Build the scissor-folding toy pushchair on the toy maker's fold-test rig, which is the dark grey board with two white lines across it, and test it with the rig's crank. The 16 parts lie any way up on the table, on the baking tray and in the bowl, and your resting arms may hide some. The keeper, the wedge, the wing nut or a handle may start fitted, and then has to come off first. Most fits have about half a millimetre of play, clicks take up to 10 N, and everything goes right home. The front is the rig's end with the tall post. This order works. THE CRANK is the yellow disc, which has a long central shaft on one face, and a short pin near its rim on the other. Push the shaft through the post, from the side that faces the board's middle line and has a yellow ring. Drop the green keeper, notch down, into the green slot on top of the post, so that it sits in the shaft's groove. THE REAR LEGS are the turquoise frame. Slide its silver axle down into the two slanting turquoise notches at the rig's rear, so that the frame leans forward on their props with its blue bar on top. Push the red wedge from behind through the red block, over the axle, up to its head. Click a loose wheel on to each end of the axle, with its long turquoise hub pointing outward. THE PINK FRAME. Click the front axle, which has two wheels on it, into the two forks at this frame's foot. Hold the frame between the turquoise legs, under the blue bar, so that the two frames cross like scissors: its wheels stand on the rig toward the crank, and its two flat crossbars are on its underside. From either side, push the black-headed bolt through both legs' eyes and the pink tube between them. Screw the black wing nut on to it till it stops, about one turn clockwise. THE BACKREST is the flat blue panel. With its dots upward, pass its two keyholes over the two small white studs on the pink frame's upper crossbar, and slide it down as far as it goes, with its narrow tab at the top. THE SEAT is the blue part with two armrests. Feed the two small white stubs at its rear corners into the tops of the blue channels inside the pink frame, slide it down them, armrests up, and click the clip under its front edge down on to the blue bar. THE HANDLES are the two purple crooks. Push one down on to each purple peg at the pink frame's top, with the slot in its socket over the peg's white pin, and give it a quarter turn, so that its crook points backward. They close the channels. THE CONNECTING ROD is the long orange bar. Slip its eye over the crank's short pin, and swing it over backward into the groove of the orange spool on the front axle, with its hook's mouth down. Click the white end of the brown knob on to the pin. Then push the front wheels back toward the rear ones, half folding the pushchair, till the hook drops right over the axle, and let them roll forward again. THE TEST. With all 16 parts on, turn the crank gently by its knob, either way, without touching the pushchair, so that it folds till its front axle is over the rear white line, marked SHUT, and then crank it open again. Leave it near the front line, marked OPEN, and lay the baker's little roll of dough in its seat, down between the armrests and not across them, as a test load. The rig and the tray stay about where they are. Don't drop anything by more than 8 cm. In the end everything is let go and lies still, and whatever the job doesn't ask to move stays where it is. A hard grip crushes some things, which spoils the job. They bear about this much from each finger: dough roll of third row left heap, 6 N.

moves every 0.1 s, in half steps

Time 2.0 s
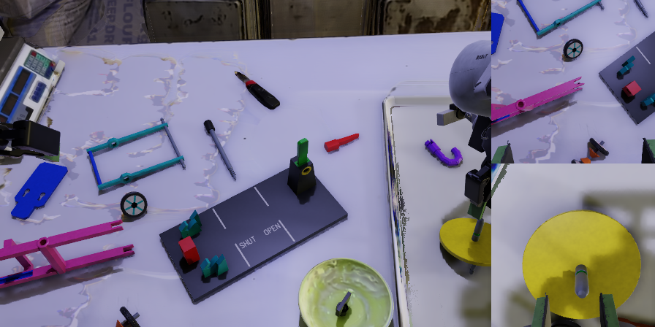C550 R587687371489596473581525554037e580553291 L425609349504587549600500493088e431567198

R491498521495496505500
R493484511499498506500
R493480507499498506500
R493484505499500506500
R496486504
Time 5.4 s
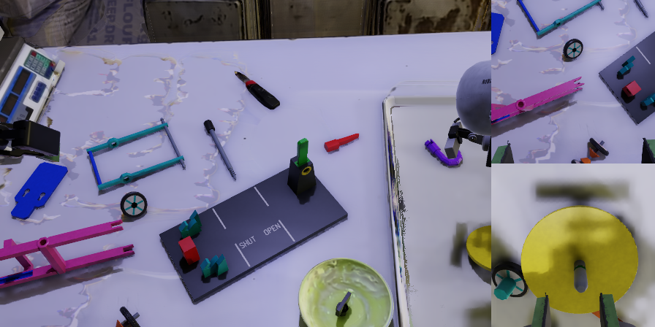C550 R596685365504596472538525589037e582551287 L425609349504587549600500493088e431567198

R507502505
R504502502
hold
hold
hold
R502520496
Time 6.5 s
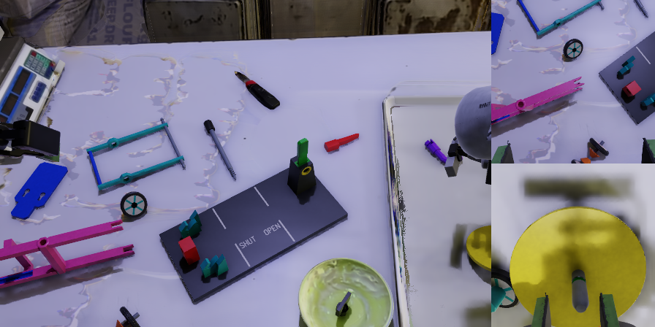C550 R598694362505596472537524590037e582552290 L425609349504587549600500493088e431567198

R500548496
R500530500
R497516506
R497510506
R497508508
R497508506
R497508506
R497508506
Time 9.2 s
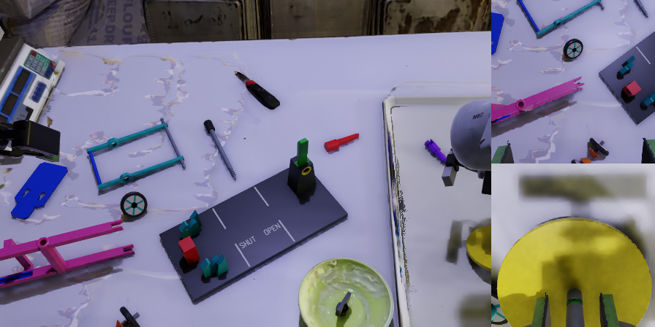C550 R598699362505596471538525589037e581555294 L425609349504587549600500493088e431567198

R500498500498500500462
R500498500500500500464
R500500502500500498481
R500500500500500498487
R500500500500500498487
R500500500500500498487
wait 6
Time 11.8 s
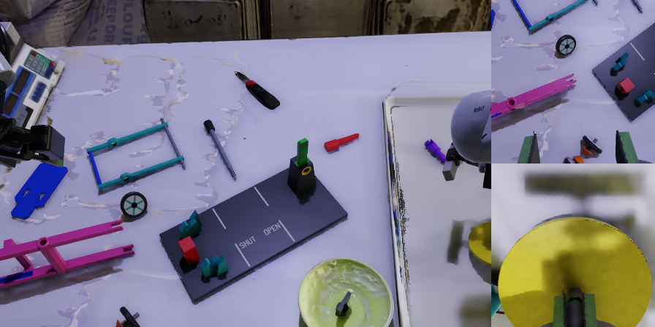C550 R598694362505595470539526588013e581554292 L430612349505588546600498492052e430565200

R401416486492534537490 L636568512474504485472
R365434484490546551490 L641572513472504485481
R345450482487552559490 L641570517472502483492
R341462483487554561490 L641566521474502483500
R345464486487556561490 L640562525474502483500
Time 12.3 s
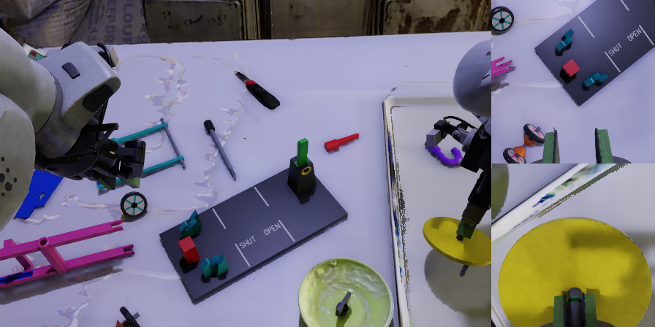C550 R573684359469589467552545573013e582551287 L454627349515594531599488491028e426555211

R344462488487558561490 L642560525474502483500
R347462484487558561490 L644560525472502483500
R347462482487558561490 L644560525472502483500
R347460480487558561490 L644562525472502483500
R349458480487558563490 L646562527472502483500
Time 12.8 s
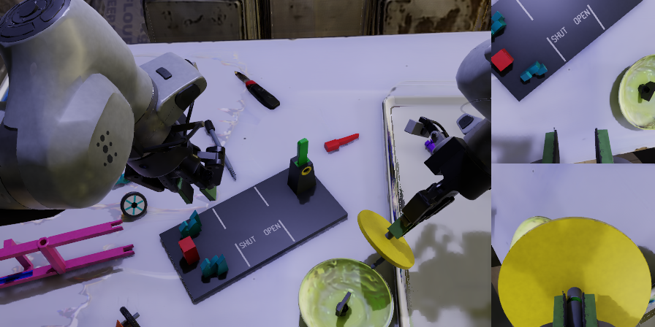C550 R544680358430568477553571547013e582551288 L477639351524596515597477491028e427545232

R351454480489558561490 L646564527472502483500
R357452481491558561490 L646564527472502483500
R379456484494552554490 L630556525476500485500
R399458486497544546490 L616548524479500487500
R442466493502530530490 L580528520487500490500
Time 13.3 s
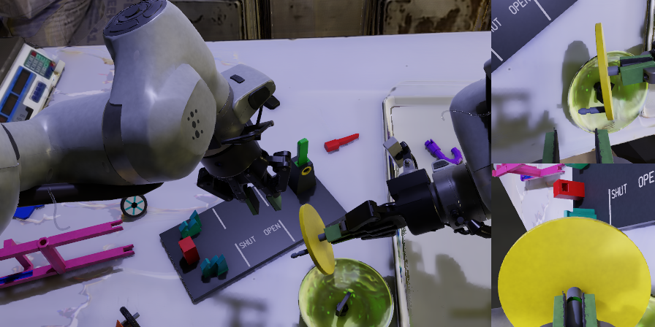C550 R520676355409542496540588525013e580551288 L497650353531595501595469493028e433540253

R474470501506520519490 L551510514493498493500
R495474507509512511490 L529496509497498494500
R503474510509510509490 L519488506499496494500
R503476508509510507490 L518486502501496494500
R503476508509510507490 L516488502
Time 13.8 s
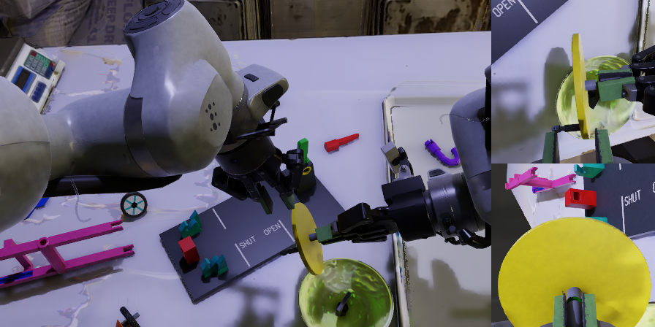C550 R516675354407536501536591522013e580551287 L502652355533594498594467494028e435540259

R504478504509508507490 L512490499
R504484498505504505490 L508494499
R502490498 L504496498
R500496498
hold
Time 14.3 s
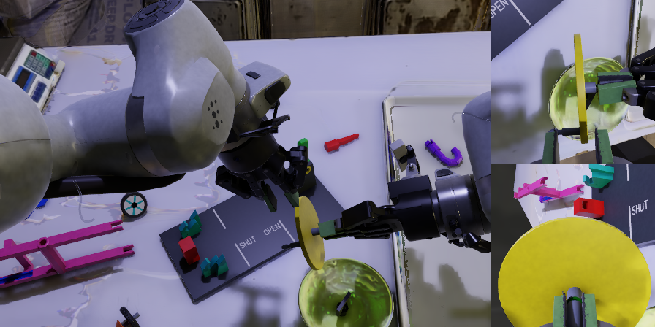C550 R517672355406534505534591524013e581550285 L504651355535594498594465495028e435540259

R496502500
R498504502
R498504502
R500504502
R500504502
R500504502
R500504502
R500504502
R500504502
R500504502
R500504502
R500504502
R500504502
R500504502
R500504502
R500504502
R500504502
R500502504
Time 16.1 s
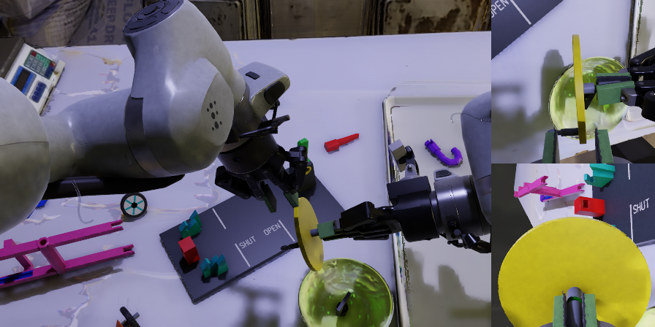C550 R517672354406534505534591524013e581550285 L504651355535594498594465495028e435540259

R500502504
R500500504
R498500504
L510520501496500502500
L520540502492498501500
L528558503490498501500
L534572506490498501500
L535576510494498501500
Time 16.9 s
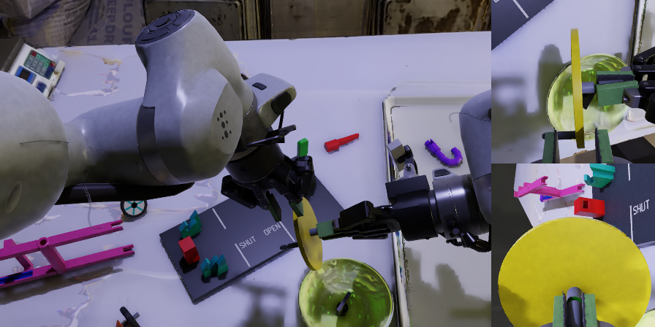C550 R516672355406534505534591524013e581550286 L505655353534594496594466497028e436540261

L533572512
L527552511
L519532512
L513518512
L511510513
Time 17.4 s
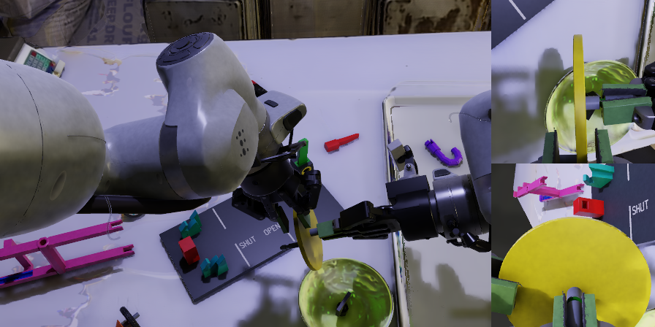C550 R516672355406534505534591524013e581550286 L508664353533594495594467498028e439541267

L511508513
L511508511
L511508511
L511508511
L509506509
L507502507
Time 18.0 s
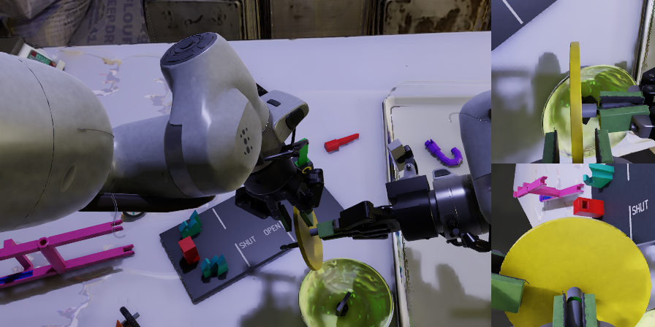C550 R516672355406534505534591524013e581550286 L509665354533594495594466498028e440541269

L502500504
L500498500
L496496498
L496496498
L496496498
L496496498
L496496498
L496496498
L496496498
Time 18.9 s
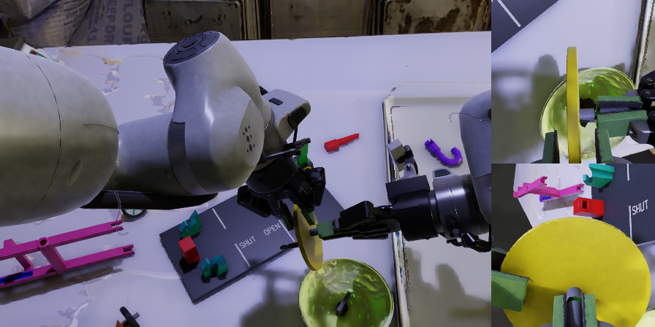C550 R516672355406534505534591524013e581550286 L510665355534594495594466498028e441541270

L496496496
L496496496
L498496496
L498498496
L499500494
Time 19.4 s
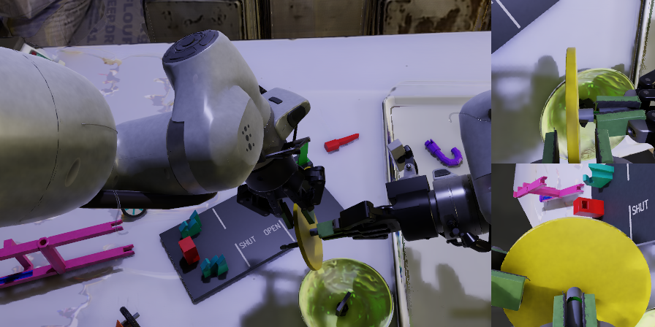C550 R516672355406534505534591524013e581550286 L510664356534594495594466498028e441541270

L497500494
L497502494
L496502496
L496502496498500500472
L498500496498500500472
L498500498498500500473
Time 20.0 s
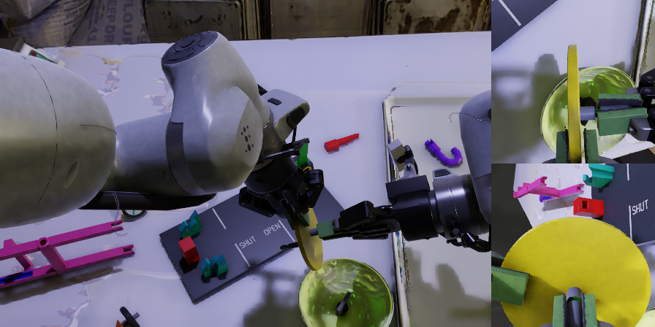C550 R516672355406534505534591524013e581550286 L510665355534594495594466498012e440541270

L498500498500500500488
L500500498500500500493
L500500498500500500493
L500500498500500500493
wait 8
R502500500500500500514
R502500500500500500512
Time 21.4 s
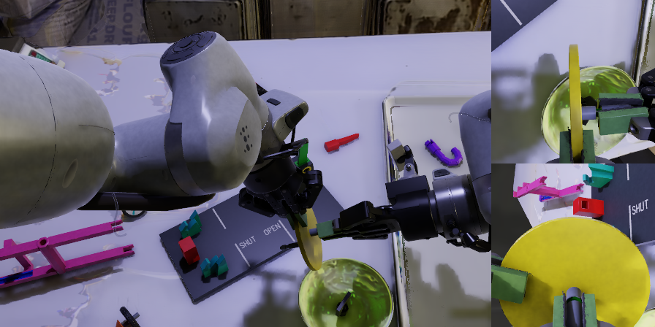C550 R516672355406534505534591524013e581550286 L509665355534594494594466498008e440541270

R502500500500500500512
hold
L501498506
L501498506
L501498506
L501498506
L501498506
L501498506
L501498506
R529490497 L501500506
R557480497 L501500506
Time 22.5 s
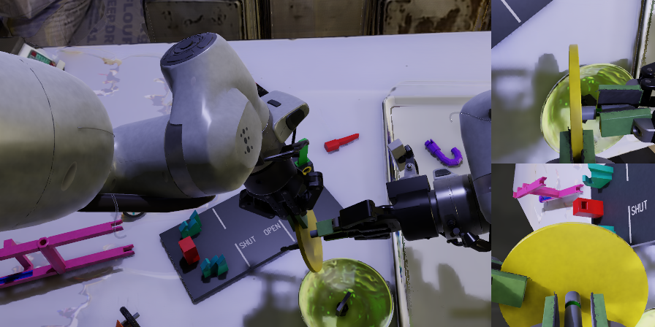C550 R517672355406534505534591524025e581550285 L509665354534594494594466498008e440541269

R583470494 L501500506
R598462485 L499500506
R573468480 L500502504
R543480477 L498502504
R513490471 L498502502
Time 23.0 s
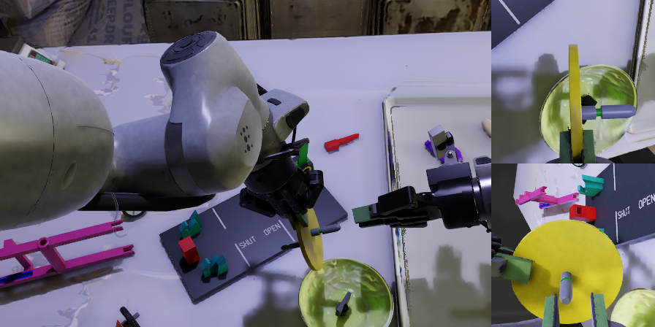C550 R531668357406534508535591524025e585548282 L510664355534594495594466498008e440541269

R498496468496494500500
R497498475
R498498486
R499496494
hold
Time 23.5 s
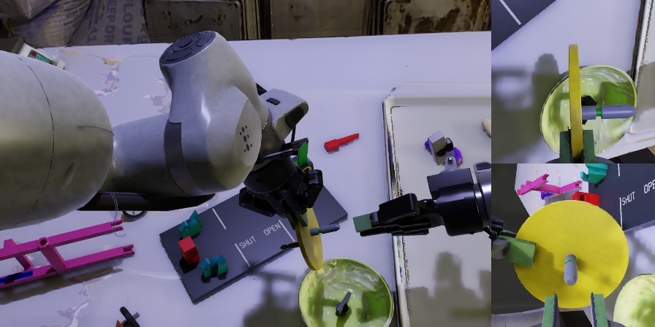C550 R531668354406534505534591523025e585547281 L509664355534594495594466498008e440541269

hold
hold
hold
hold
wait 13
R491500523506498485517 L485484506502488498493
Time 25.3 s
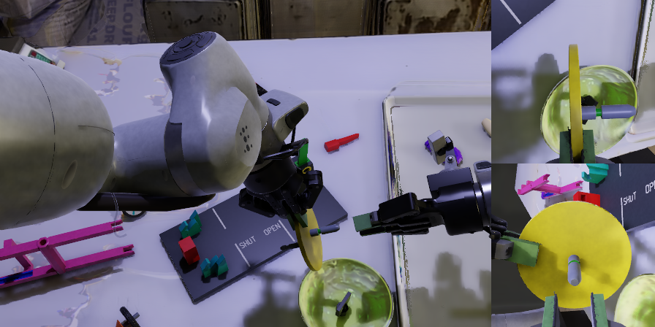C550 R530667354406534505534591523025e585547280 L509664355534594494594466498008e440541270

R482500546510496469517 L468468512504476496493
R469494579516492448515 L441440519507456495493
R456482602522490432500 L419414521509440491493
R450472617525490422500 L399398516511428489493
R448470621527490421500 L390392507514424488493
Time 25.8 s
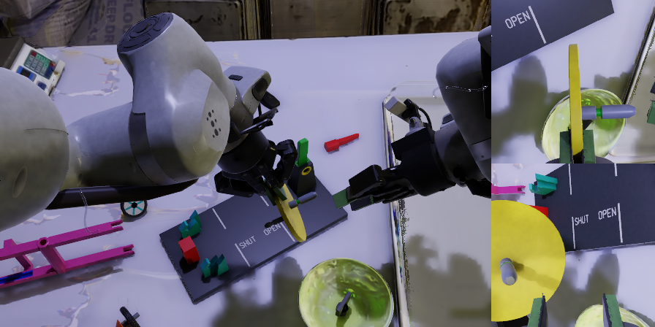C550 R525668368425566505564569534042e580546277 L499654362536593507590463524008e436540261

R449474623529490423500 L387392501516422488493
R453484623529490425500 L389394499516422488493
R465494609523492438500 L404412495513432489493
R470506597518494450500 L420430495511444491493
R480518586513496457500 L432444494511452493493
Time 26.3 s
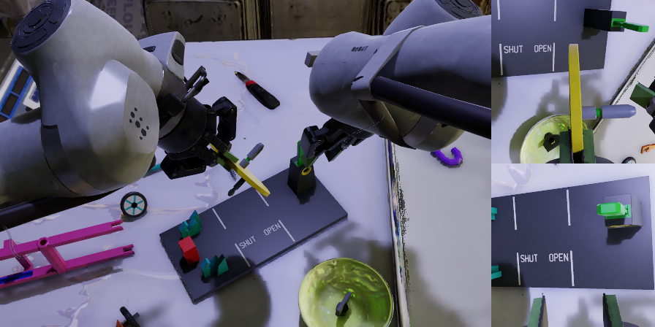C550 R517662383458590514583531546042e573546276 L484638366536590527572456554008e432542241

R488522583511496459500 L438452497509456495493
R486520587511496457500 L425440503511448495493
R481514590513496455500 L410426510511438495493
R484514571508498467500 L396412512513428495493
R490518547502498480500 L388406511515424496493
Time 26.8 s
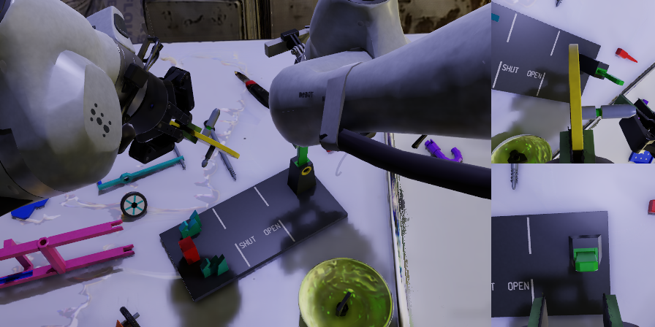C550 R512662396483596523587503550042e567550283 L470625371528586542544449574008e435546229

R505520529497498490500 L401414504513434495493
R516518520497500494500 L415426500512442497493
R518516514497500494500 L445454491508462499493
R515514510497500494500 L467476486504478500493
R509514509496500496500 L482490484502490502493
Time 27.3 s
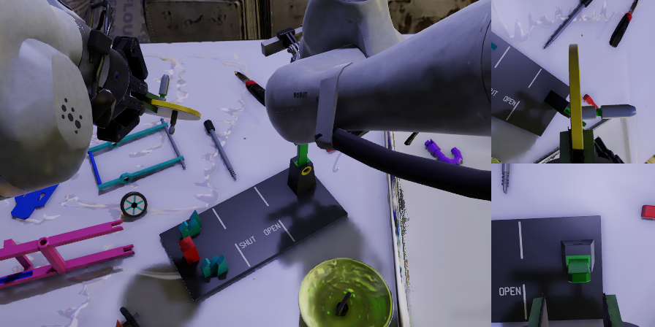C550 R513663399486596523586500550042e565552285 L459614373517583554521444580008e442550221

R503512506 L488498482500494502493
R500508504 L488498482
L488498484
L488498484
R500496498 L489498487
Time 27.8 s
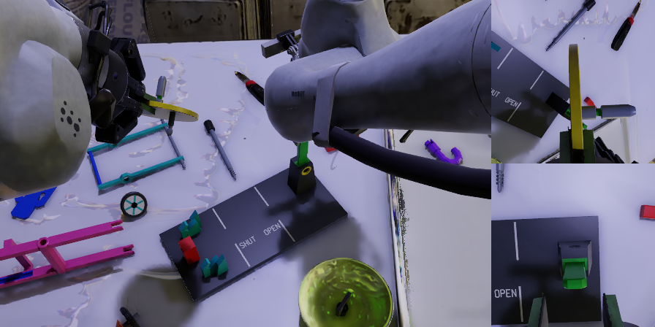C550 R513665400487597522586500550042e564553287 L458614372515583553520444581008e442550220

R500496498 L493498489
R500496496 L497500494
R500496496
R500498496
R500498496 L502500504
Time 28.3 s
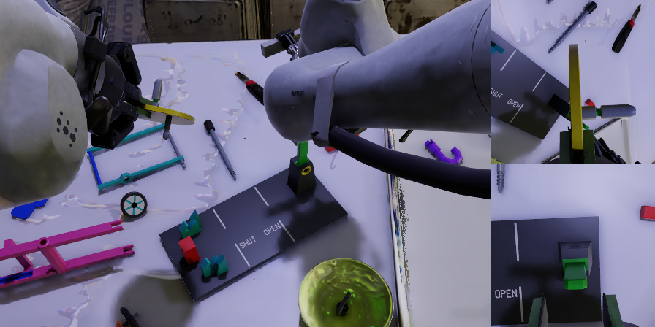C550 R513664400487597522586500550042e564553287 L457614371514583554519444581008e443552218

R500498496 L502500504
R502498496 L502500504
R502498496 L504500504
R502498496 L504500504
R502498496 L504500504
R500498496 L504500504
R500498496 L504500504
R500498496 L504500504
R502498496 L504500504
L504500504
L504500504
L504500504
L504498504
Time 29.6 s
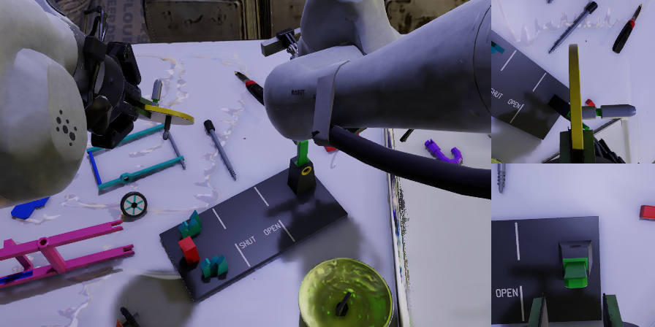C550 R513664400487597522586500550042e564553286 L457614371514583554519444581008e443551218

L504498502
hold
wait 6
R498522504
R497542508
R494558513
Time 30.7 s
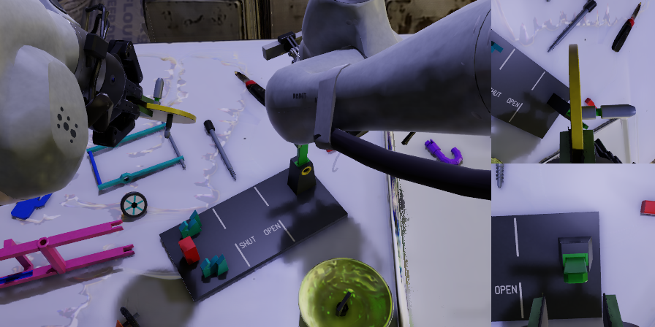C550 R514666399487597521587500550042e564553287 L458614371515583554519444581008e442551219

R490570519504498500500
R487572525
R485570526
R485552522
R486532520
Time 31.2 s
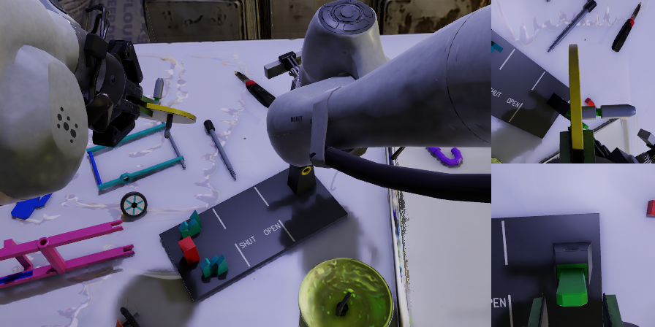C550 R514676400488597522587499550042e562556291 L458614371515583554519444581008e442551219

R486516520
R486508518
R486506518
R486508518
R490508517
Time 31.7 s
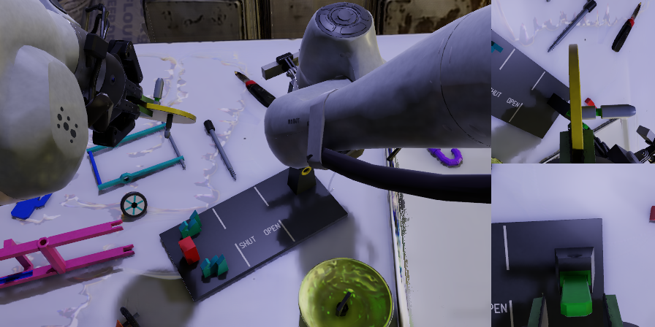C550 R513676401487596523586499550042e562557292 L458614371515583554519444581008e442551219

R494508513
R499506508
R502502504
hold
R502496498
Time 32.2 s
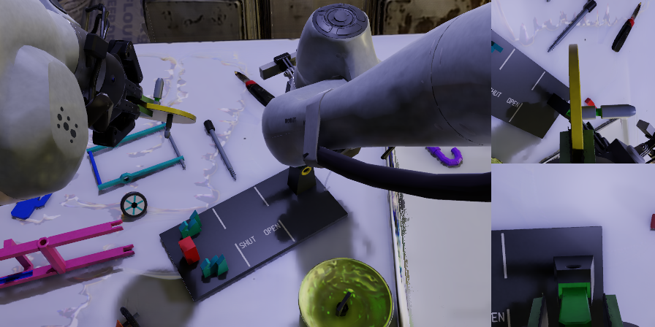C550 R512678402487596523586499551042e561558293 L458614371515583554519444581008e442551219

R502496496
R501496494
R501496494
R499496494
R501496494
R501496494
R501496494
R501496494
R501496494
R501498494
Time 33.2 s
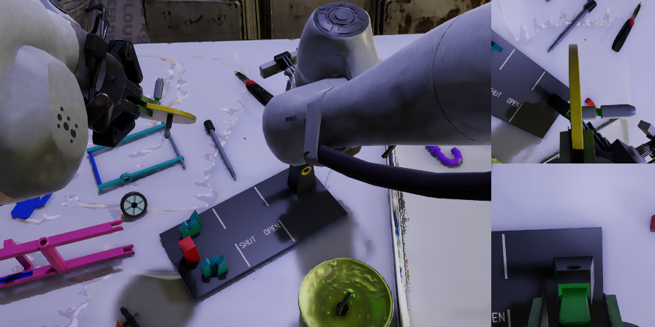C550 R512677403487596523586499551042e561558293 L458614371515583554519444581008e442551219

R503500494
R503502494
R503502492
R503502494
R503500494
hold
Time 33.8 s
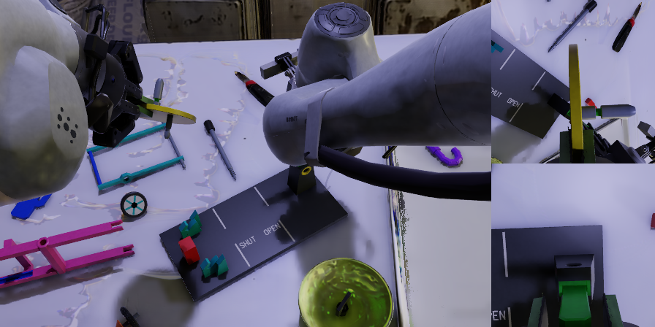C550 R512677402487596523586500551042e561558293 L458614371515583554519444581008e442551219

hold
hold
hold
hold
hold
R500502502500500500460
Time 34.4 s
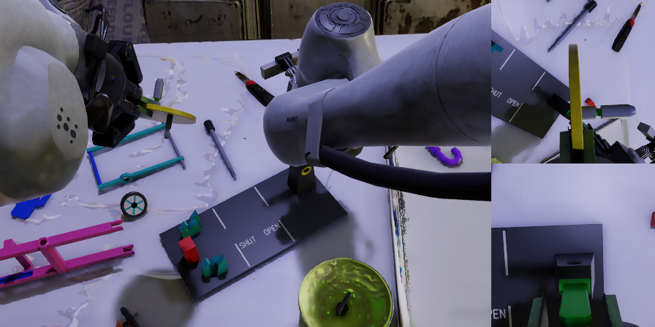C550 R512677402487596523586500551041e561558293 L457614371515583554519444581008e442551219

R500502502500500500460
R500502502500500500460
R500502502500500500477
R500502502500500500480
R500502502500500500480
R500502502500500500480
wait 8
R500486502 L518518504496496496493
R500470502 L536538506491490491493
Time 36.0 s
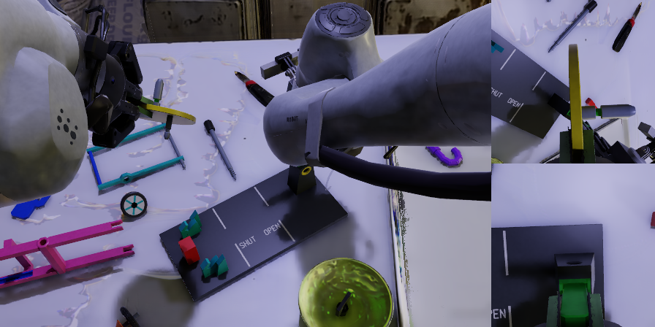C550 R512677402487596523586500551020e562558292 L458615371515583553519445581008e442551219

R500454502 L563568509486482482493
R500440500 L591592517479476475493
R513426508495506507490 L608610523475472469493
R528420515490512513490 L614618527474470467493
R561422531481524526490 L615620532472470466493
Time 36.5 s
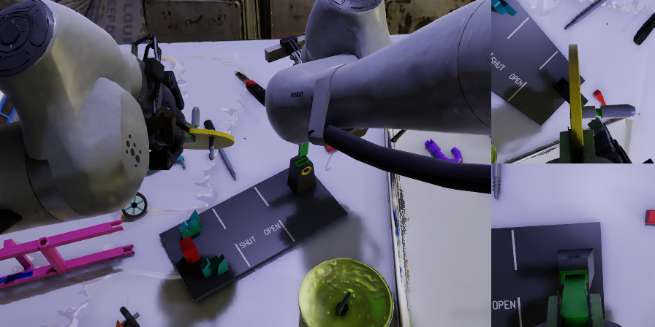C550 R514668402483596521588505547020e565555290 L471630371517586547503452588008e444547228

R587426547473532537490 L617618532472470464493
R602432556471538545490 L621614532472470464493
R609436563468542547490 L625610533470470462493
R605440563468542549490 L627610533470468462493
R597442566466542548490 L629612533470468462493
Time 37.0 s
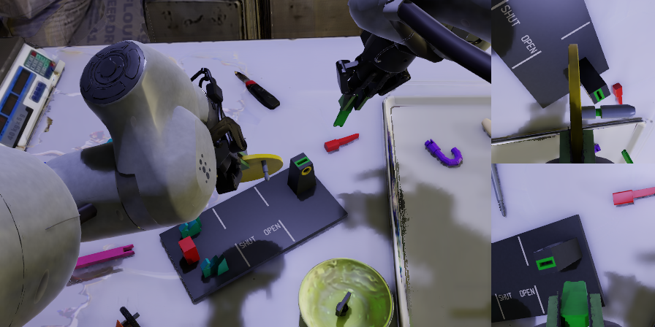C550 R535656410459591509590539520020e575555293 L489650373524589538482465592008e444542250

R577454561471536541490 L629614533470468462493
R563466560476530535490 L631614534468466460493
R533484546483520522490 L629616533468466460493
R508496533489512511490 L631616534468466460493
R491502521492506503490 L623612537470466462493
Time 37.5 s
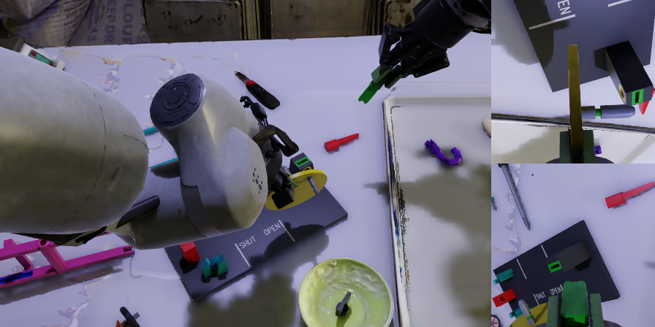C550 R546650416444583506583556503020e582558298 L507669376534589530462483591008e444544278

R484502516494506501490 L614608538470468464493
R488500513494506499490 L577578547477474471493
R494498513494506499490 L542550557482480480493
R499500512496506500490 L520524549488484484493
R501502508 L514506534491488489493
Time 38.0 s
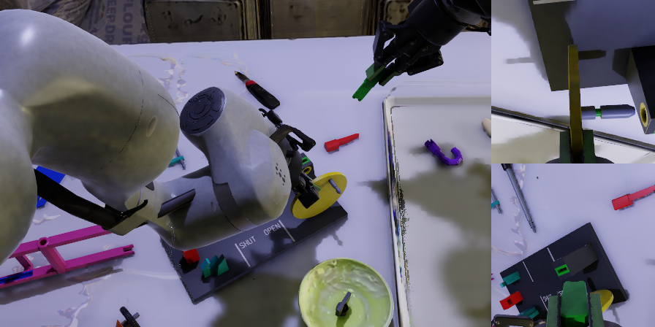C550 R544650418443582506582557500020e582559299 L516681383540587527452495588008e443551298

R504504504 L516502516493492491493
R502504500 L517502506493494493493
L516504504493494493493
R502500496 L516504504493494493493
R502500496 L516504504491494493493
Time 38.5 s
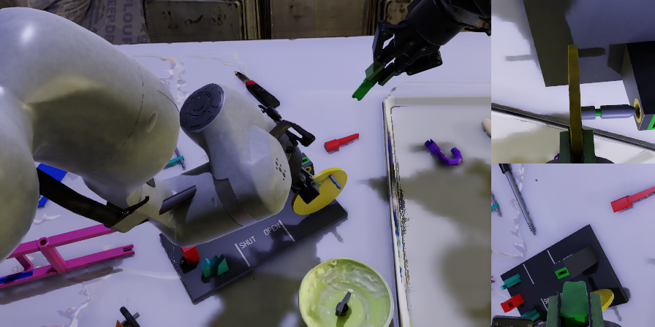C550 R544650419443582506582557499020e582560300 L516680384541587527451497587008e443552299

R502500496 L514506502493496493493
R502500496 L510506501495498495493
R502500496 L506504501
R502500496
R502500496
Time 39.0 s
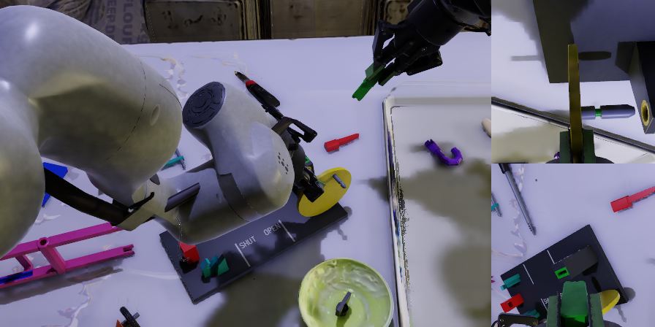C550 R544650419444582506582557499020e582560300 L518682384543587525450501586008e443553301

R502498496
R502498496 L496498498
L496498498
L494498499
L494498499
L494498499
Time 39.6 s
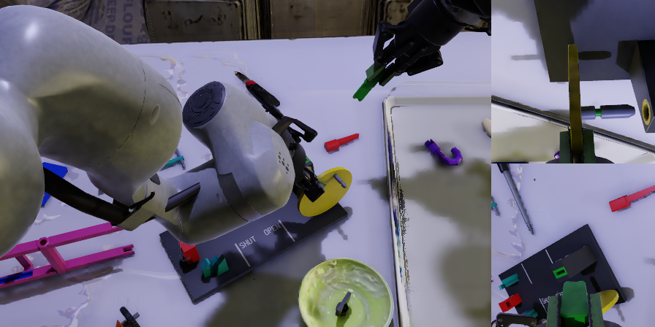C550 R545650419444583506583556499020e582560300 L518681384543587525449501586008e443553301

L496498500
L496500498
L496500498
L496500498
L496500498
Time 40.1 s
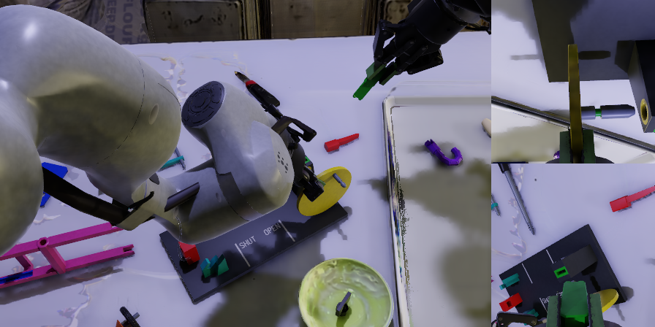C550 R545650419444583506583556499020e582559300 L518681384543587525450500586008e443553301

L498500496
L498500496
L498500496
L496500498
L496500498
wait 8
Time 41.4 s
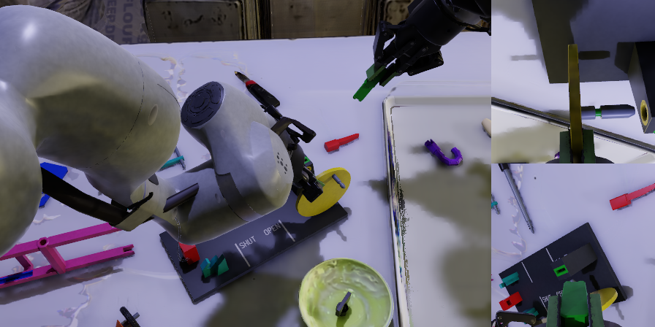C550 R545650418444583506583556499020e582559300 L518681384543587525450500587008e443552300

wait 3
L500500502
L499500506
L499500510
L499500512
L499500512
L501498510
L503498510
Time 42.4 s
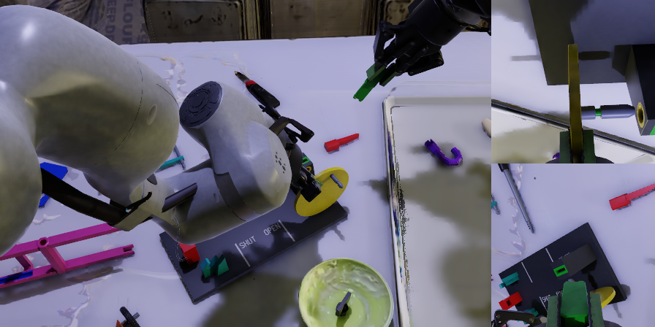C550 R545650418444583506583556499020e582559300 L517681384543587525450500586008e443552300

L505498509
L505498509
L505498509
L505500507
L505502505
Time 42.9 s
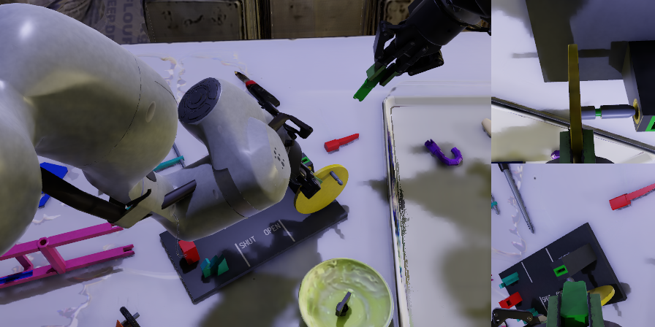C550 R545650418444583506583556499020e582559300 L517681385543587525449501586008e443552300

L504504500
L504504498
L502504500
L502504500
L500504502
